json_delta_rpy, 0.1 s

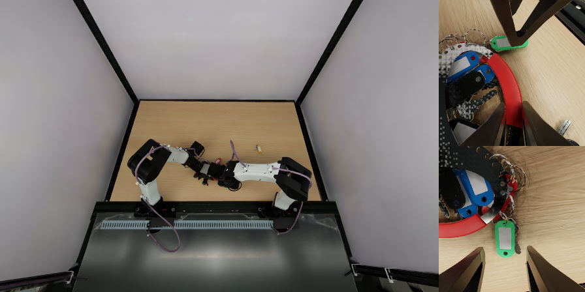R 131 -58 37, 17 -1 -99, -22 -98 -3, 40. L 170 26 14, -33 -70 -64, -91 42 0, 17. Camera -169 -7 950, 50 0 -87, 0 -100 0

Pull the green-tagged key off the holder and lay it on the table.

{"right": {"position": {"x": 0.1, "y": 0.0, "z": -2.7}, "rotation": {"roll": 0.0, "pitch": 0.0, "yaw": -0.1}, "grip": 0.43}, "left": {"grip": 0.00}}
